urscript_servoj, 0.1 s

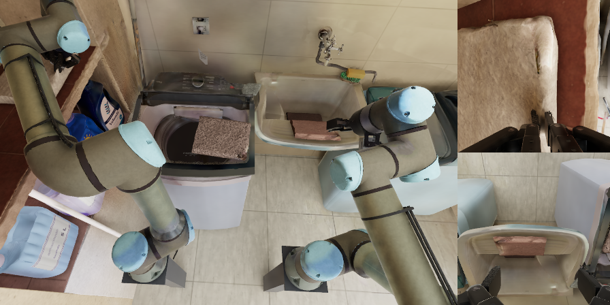R joints -71 -53 -113 -78 81 18, 367 -363 415, 46 1 -89, 1 100 1, 88. L joints -58 -101 -68 -85 114 218, 547 615 460, 1 47 -88, -3 -88 -47, 9. Camera -138 5 1059, 53 0 -85, 4 -100 2
servoj([-1.2389, -0.9201, -1.9763, -1.3578, 1.4187, 0.3168]) # right
rq_move(0) # right
servoj([-1.0133, -1.7557, -1.1924, -1.4766, 1.9831, 3.8058]) # left
rq_move(228) # left

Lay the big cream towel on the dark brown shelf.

servoj([-1.0185, -1.7548, -1.1840, -1.5172, 1.9520, 3.7896]) # left
rq_move(248) # left
